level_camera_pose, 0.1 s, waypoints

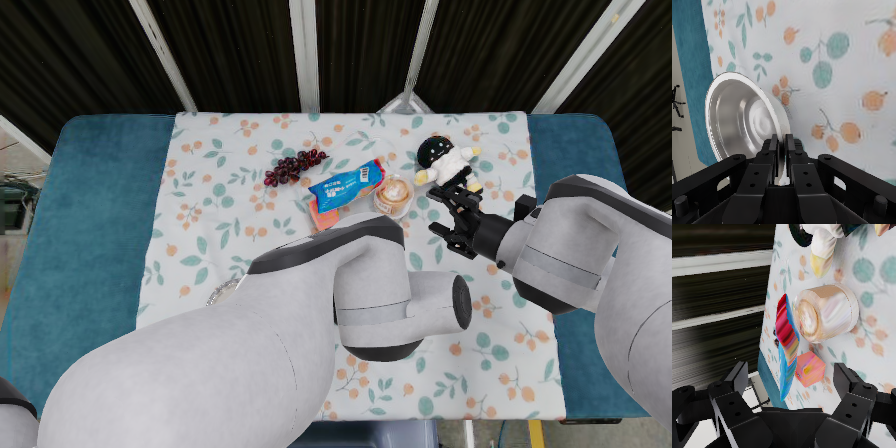R 190 707 297, -65 48 59, 21 86 -47, 76. L -59 753 125, -68 72 10, 72 69 -11, 6. Camera 865, 0 93 36, 100 0 0
R547677324435548559521586453076 L485688281432572510572569489006

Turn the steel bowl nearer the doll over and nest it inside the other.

R531684328435548559522586454075 L470687279432573511572568488000
